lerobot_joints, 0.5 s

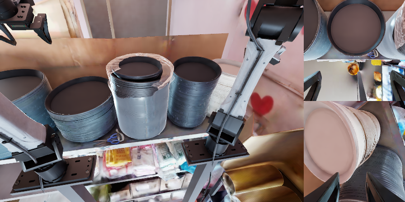R joints -46 107 93 -52 -8 76, 328 -556 418, 38 -19 -91, -78 46 -42, 38. L joints 14 76 98 -84 5 12, 271 300 583, 48 2 -88, 1 -100 -2, 98. Camera -230 1 697, 77 -12 -62, -16 -99 0
{"right_j1.pos": -46.0, "right_j2.pos": 107.4, "right_j3.pos": 92.6, "right_j4.pos": -51.5, "right_j5.pos": -8.2, "right_j6.pos": 75.8, "right_grip.pos": 39, "left_j1.pos": 13.6, "left_j2.pos": 76.2, "left_j3.pos": 98.4, "left_j4.pos": -83.9, "left_j5.pos": 5.4, "left_j6.pos": 12.0, "left_grip.pos": 100}

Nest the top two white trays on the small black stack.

{"right_j1.pos": -44.2, "right_j2.pos": 116.9, "right_j3.pos": 88.8, "right_j4.pos": -39.9, "right_j5.pos": -7.9, "right_j6.pos": 77.1, "right_grip.pos": 39, "left_j1.pos": 13.6, "left_j2.pos": 76.2, "left_j3.pos": 98.4, "left_j4.pos": -83.9, "left_j5.pos": 5.4, "left_j6.pos": 12.0, "left_grip.pos": 100}
